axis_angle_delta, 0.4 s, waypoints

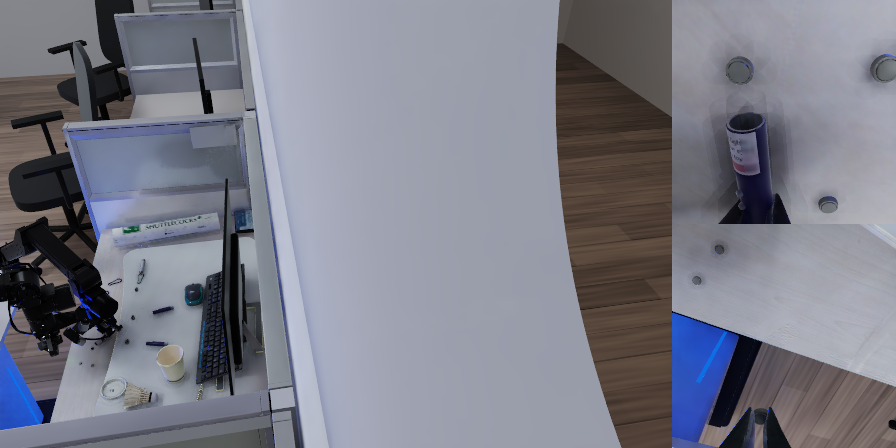R 289 -208 155, -1 1 -100, 37 -93 -1, 7. L 362 -26 13, 3 6 -100, -75 67 2, 11. Camera 874 -1278 1305, 13 79 -60, 99 -16 0

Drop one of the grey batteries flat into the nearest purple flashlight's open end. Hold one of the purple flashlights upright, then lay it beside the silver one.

right position: 0.0 0.0 0.0; rotation: 0.16 -0.77 -0.62 0.1; gripper: 0.0
left position: -0.4 0.0 1.8; rotation: 0.94 0.35 0.00 0.5; gripper: 0.0
